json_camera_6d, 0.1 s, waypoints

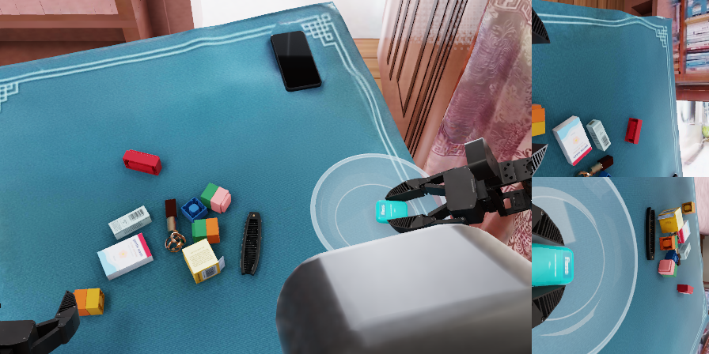R 221 59 968, -86 24 46, 5 -84 53, 41. L -324 165 794, -2 -39 92, 100 -3 1, 94. Camera 870, 0 -53 -85
{"right": {"position": [0.221, 0.059, 0.968], "rotation": [-0.516, -0.480, -0.710, 0.052, -0.844, 0.533], "gripper": 0.041}, "left": {"position": [-0.324, 0.165, 0.794], "rotation": [-0.019, -0.919, -0.393, 1.000, -0.026, 0.013], "gripper": 0.094}}

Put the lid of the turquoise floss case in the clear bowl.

{"right": {"position": [0.221, 0.059, 0.967], "rotation": [-0.519, -0.481, -0.706, 0.066, -0.847, 0.528], "gripper": 0.032}, "left": {"position": [-0.324, 0.165, 0.794], "rotation": [-0.019, -0.919, -0.393, 1.000, -0.026, 0.013], "gripper": 0.094}}
